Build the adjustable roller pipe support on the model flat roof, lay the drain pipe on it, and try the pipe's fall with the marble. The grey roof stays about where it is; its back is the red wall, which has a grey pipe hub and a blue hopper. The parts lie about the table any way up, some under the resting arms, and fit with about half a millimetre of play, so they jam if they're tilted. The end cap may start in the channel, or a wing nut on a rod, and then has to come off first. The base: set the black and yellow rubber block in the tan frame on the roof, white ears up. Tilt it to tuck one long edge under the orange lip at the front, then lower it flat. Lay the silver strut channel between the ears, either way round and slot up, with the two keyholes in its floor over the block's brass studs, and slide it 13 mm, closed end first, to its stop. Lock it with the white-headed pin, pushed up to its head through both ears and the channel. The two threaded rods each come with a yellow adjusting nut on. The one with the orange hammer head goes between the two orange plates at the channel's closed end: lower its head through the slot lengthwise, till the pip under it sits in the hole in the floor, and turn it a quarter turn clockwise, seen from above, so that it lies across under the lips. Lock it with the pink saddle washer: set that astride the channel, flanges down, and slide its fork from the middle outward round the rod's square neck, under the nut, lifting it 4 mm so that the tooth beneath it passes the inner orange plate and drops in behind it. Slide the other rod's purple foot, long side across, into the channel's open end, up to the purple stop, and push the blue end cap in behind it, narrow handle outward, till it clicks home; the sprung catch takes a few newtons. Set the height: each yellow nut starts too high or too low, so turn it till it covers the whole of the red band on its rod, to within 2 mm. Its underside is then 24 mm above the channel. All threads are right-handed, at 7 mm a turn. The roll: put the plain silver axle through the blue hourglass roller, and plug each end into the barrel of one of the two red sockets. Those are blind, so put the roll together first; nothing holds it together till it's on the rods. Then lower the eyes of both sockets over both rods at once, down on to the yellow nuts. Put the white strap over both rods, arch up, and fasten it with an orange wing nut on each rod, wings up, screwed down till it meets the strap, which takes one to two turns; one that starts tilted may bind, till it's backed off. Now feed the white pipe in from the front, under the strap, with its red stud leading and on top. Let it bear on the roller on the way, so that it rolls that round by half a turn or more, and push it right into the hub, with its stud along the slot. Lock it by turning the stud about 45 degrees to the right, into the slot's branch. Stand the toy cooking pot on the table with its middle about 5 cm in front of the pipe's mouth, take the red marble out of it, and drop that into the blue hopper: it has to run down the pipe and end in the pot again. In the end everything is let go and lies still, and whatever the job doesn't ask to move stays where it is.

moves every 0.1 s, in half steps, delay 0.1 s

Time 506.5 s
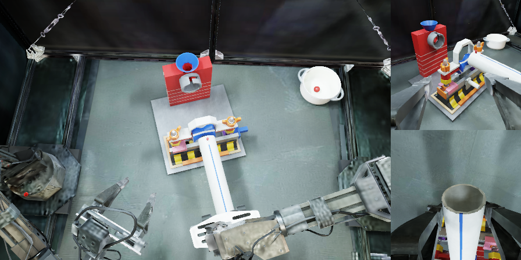C569 R519704272512596527404518478043 L470676285549508587587494451059

hold
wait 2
R496500517500498500490
R491498535
R488500549
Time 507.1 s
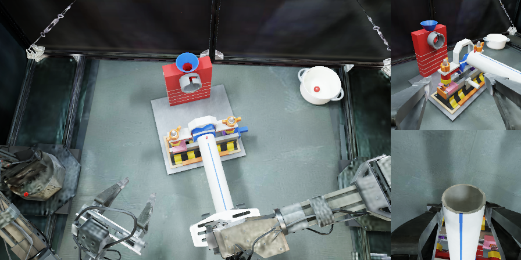C569 R518704275512596527405518476043 L470676285549508587587494451059

R487502555
R486506550
R485510546499500499490
R484508544
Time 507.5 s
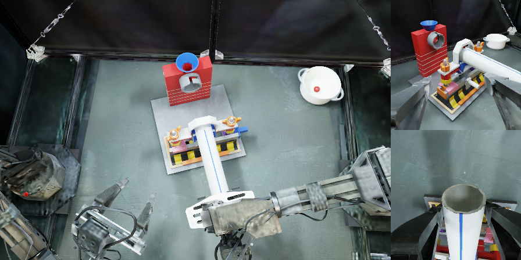C569 R516704284511596527404518477043 L470676285549508587587494451059

R482508546
R481508544
R481510547
R481508547
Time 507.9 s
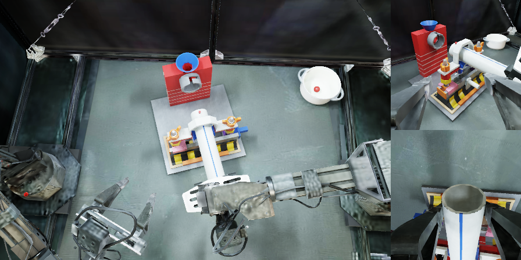C569 R514703292512596526405518476043 L470676285549508587587494451059

R482510549
R482510546
R481508542
R486508526
